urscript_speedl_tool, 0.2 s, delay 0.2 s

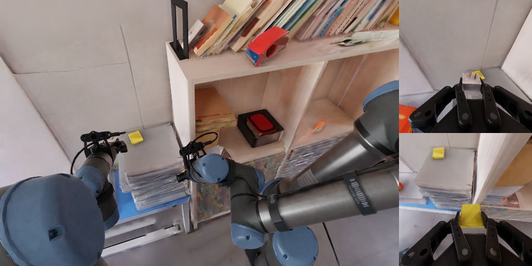R -36 708 498, -24 82 52, 91 0 41, 56. L -338 604 568, -18 42 89, 98 0 19, 40. Camera 993, 0 70 72, 100 0 0

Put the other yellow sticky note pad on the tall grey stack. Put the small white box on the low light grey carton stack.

speedl(in_tool([0.207, -0.096, 0.156, -0.09, 0.51, 0.09]), a=5) # right
rq_move(140) # right
speedl(in_tool([-0.191, -0.172, 0.157, 0.26, -0.04, -0.12]), a=5) # left
rq_move(184) # left
